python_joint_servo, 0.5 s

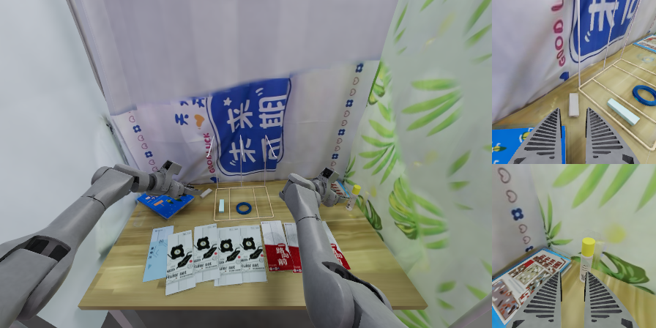R joints -25 21 11 -71 2 -21 -60, 683 -370 87, 47 -72 -50, -83 -55 1, 43. L joints 17 35 21 -66 -14 35 -42, 740 253 66, 61 -44 -65, -58 -81 0, 46. Base. Camera 47 23 650, 84 0 -54, 0 -100 0
right.servo_j([-0.432, 0.374, 0.185, -1.238, 0.029, -0.362, -1.044])
right.gripper.move(0.043)
left.servo_j([0.296, 0.612, 0.361, -1.161, -0.246, 0.613, -0.739])
left.gripper.move(0.046)
base.move(0.000, 0.000, 0.000)

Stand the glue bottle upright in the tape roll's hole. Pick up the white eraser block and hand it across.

right.servo_j([-0.495, 0.360, 0.193, -1.356, 0.029, -0.400, -1.028])
right.gripper.move(0.042)
left.gripper.move(0.048)
